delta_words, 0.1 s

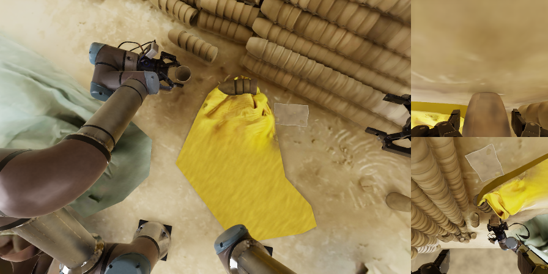R 379 487 82, -77 44 45, -51 -1 -86, 87. L -150 719 279, 89 43 -12, 13 0 99, 69. Camera 754, -8 100 5, 100 8 0

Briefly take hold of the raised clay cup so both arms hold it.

R right 0 tipaway 0 open 1 L up 2 tipaway 0 open 14
